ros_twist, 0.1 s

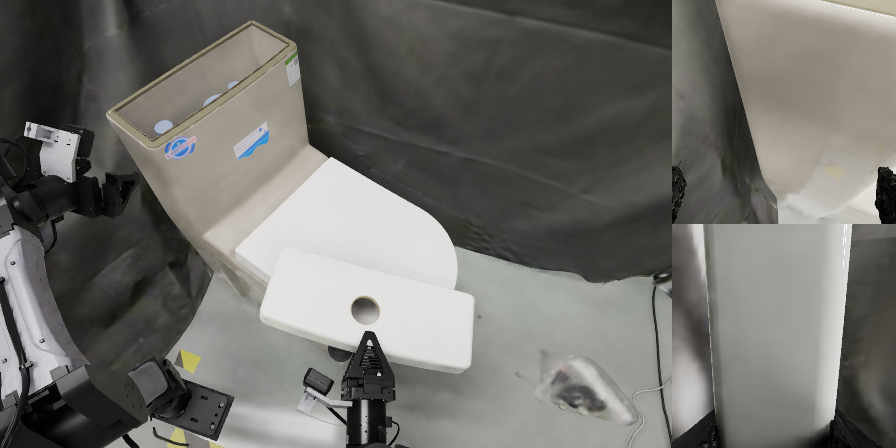R 166 -10 510, 96 26 3, -1 -11 99, 38. L 278 474 607, 85 -2 -53, -1 -100 2, 94. Camera -6 0 1156, 48 13 -86, 30 -95 2

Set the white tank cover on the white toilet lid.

right_twist: {linear: {x: -0.004, y: 0.014, z: -0.043}, angular: {x: -0.27, y: 0.00, z: 0.06}}
right_gripper: {position: 0.000}
left_twist: {linear: {x: 0.000, y: 0.000, z: 0.000}, angular: {x: 0.00, y: 0.00, z: 0.00}}
left_gripper: {position: 0.094}
